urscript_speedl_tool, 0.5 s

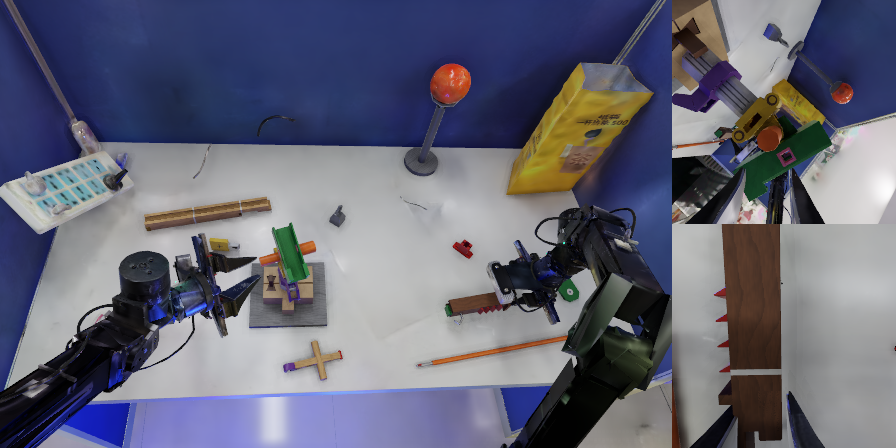R 417 806 367, -26 96 -5, -20 0 98, 26. L -82 674 341, 73 33 60, -21 -73 66, 27. Camera 853, 7 84 54, 100 -8 0

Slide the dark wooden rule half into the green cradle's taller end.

speedl(in_tool([0.079, 0.046, 0.004, -0.23, 0.06, -0.23]), a=5) # right
rq_move(210) # right
speedl(in_tool([-0.061, -0.047, -0.024, 0.10, 0.05, 0.46]), a=5) # left
rq_move(143) # left
